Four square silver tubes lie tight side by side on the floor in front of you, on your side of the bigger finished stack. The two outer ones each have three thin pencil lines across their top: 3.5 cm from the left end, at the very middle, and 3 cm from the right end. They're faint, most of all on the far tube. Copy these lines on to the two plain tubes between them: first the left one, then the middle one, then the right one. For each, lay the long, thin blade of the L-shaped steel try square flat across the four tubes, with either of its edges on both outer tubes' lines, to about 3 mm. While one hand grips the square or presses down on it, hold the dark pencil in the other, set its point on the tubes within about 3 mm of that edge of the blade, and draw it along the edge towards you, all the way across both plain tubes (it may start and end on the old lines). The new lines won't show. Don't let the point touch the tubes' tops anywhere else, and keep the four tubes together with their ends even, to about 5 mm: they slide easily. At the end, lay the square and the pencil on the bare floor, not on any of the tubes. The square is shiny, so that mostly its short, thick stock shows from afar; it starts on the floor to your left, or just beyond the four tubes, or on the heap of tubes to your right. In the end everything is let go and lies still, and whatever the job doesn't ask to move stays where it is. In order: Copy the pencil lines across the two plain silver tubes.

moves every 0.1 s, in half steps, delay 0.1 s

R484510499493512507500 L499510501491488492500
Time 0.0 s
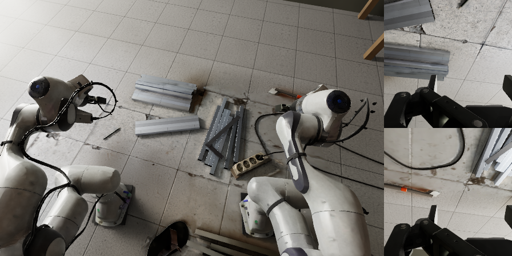C561 R608696380505587550400502507088e584657231 L389700393505588547400500509088e390657243

R470518496485522516500 L494520503484476485500
R453526494478534520500 L493530504477464478500
R446528496475538523500 L490534507474458475500
R443526498475542523500 L489532512474454475500
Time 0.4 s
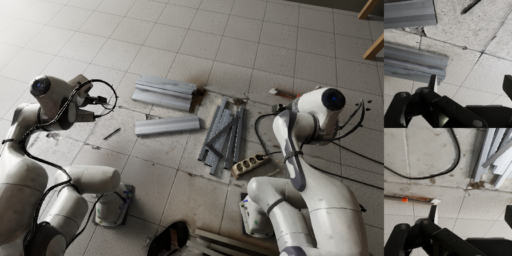C561 R604700379505590544402497517088e583655233 L388704393506590543400507497088e391655245

R445524500475544523500 L489530512473452477500
R445524500477546525500 L490530513474452478500
R445524500478548523500 L492530512474450481500
R443524498479550522500 L492532512476450482500
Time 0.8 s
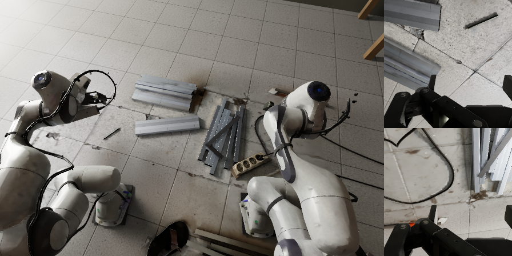C561 R595705378503594533408490538088e580651237 L386710394508594534405518473088e394648252

R443526498481550520500 L492532512477450484500
R441526499482550519500 L492534512480448483500
R439528497483550517500 L492536512480448483500
R436528497483552517500 L492536512481446485500
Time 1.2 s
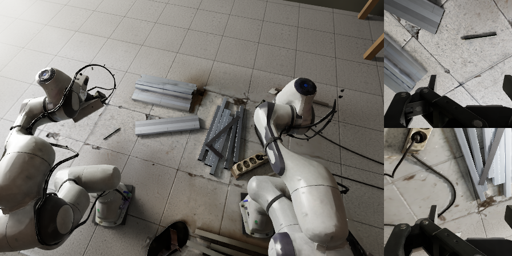C561 R587711377502597524421486560088e576648241 L385717394508596526417521448088e398643259

R436530497485552516500 L492538514484446485500
R436532497488552516500 L492538517487446485500
R436532497489554514500 L491540519488446486500
R436536497489554514500 L491544519491444486500
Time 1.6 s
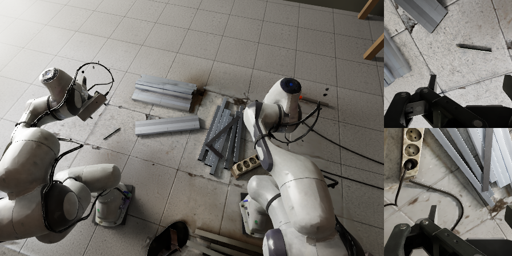C561 R578717377501598518440486579088e573647244 L383724394509597520436521426088e401639266

R438538496490554513500 L492546517491444486500
R438542496493554513500 L493550516494444486500
R438544496493554513500 L492554514495446485500
R439546497496554513500 L492556512497446483500
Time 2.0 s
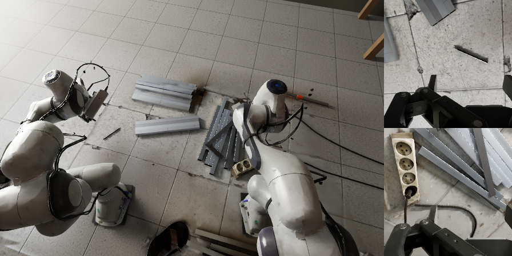C561 R568722376500599514463487592088e569646246 L382730396510598519460521411088e403636272

R441548499499554513500 L492556512497446483500
R441550501499556513500 L492556512498444482500
R442552500500556514500 L492558512500446480500
R441552501500556514500 L492558512499446477500
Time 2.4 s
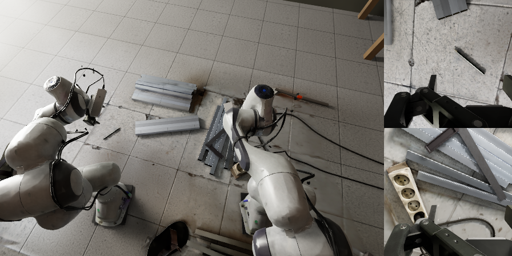C561 R559730375498599512489488599088e566647247 L381739397514597521488522403088e403634278

R441552501500554514500 L492560512499448477500
R442554500500554514500 L490560510499448475500
R441556501500554514500 L490562510499448472500
R441560501499554516500 L489562512501450470500
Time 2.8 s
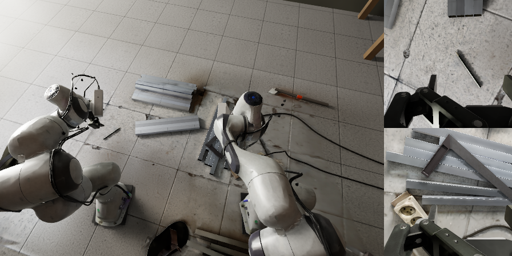C561 R550737374496599513516488598088e563647248 L380747399519595525516522404088e402632284

R441562501500554517500 L492564512499450469500
R443564501499554518500e475496523 L496566513499454466500
R443568501498554520500e474492527 L497568514499456466500
R446572501496552518500 L497572514501460465500
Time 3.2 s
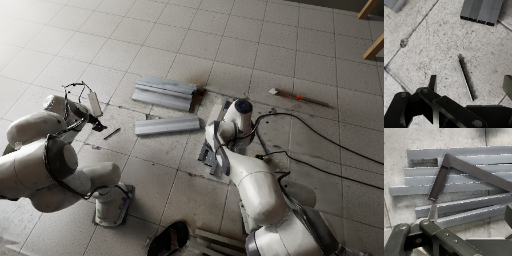C561 R540747373493599515542490590088e560647250 L378756400528591531543517411088e397630292

R451572503496548518500 L496570516501466467500
R459558502496538516500 L495558514499474475500
R469554504496530513500 L495550520500482483500
R477546503497524511500 L495542523500488486500
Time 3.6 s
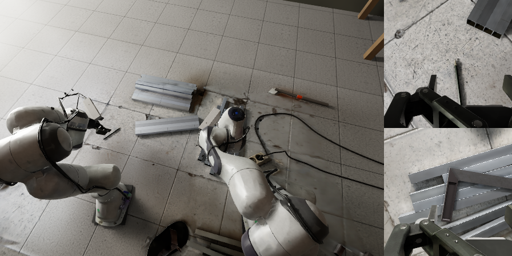C561 R534757373489598516560494580088e557645255 L379766399537585537561508421088e392629303

R480542503497520511500 L498538523503490489500
R483538503499516510500 L499534521501494490500
R486532503497514509500 L500528520501496490500
R489526503499512507500 L502522518503496491500
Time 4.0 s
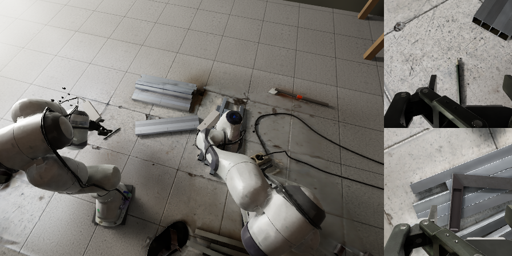C561 R531763373487598516566496575088e556643260 L378772400539584538566504425088e390629311

R490524502499512507500e492492526 L502518518503496491500
R489520503499510507500 L503516517504496493500
R489520503499510507500 L503516517504498493500
R490516504500510506500 L503514517503498494500
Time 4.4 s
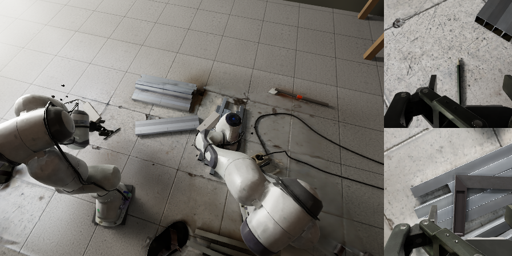C561 R530766373486598515569498572088e556642264 L378775401541582539568501427088e389630316

R489510506500508506500 L502510516
R490506504500506506500 L502506516
R490502504500506506500 L503502514
R490500504500506506500 L503500514
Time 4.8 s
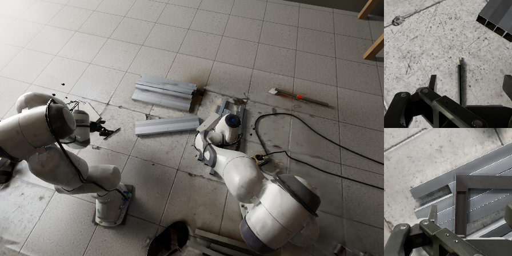C561 R530768373486598516570498571088e555641265 L378776401541582539569500427088e389630319

R492498506500504506500 L503498511
R492498506499504504500 L503498511
R492498506 L502500510
R493498504 L502502507
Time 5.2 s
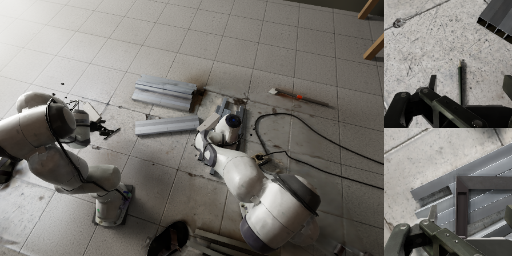C561 R530768373486598516571499571088e555641266 L378776402542581540569500427088e389630319

R494500503 L500502503
hold
hold
hold
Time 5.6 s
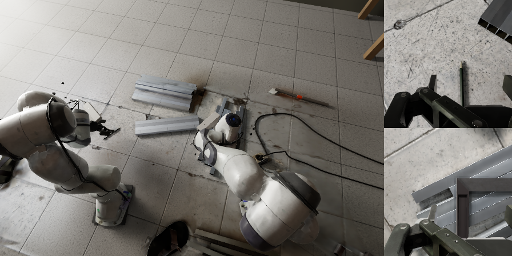C561 R529768373484598515571501570088e555640267 L378776403542581540568500427088e389631320

hold
hold
R500526500501500499460 L506526506500502500460
R500550500501500499460 L512552511500502500460
R499550499500500500460 L510554510500502500460
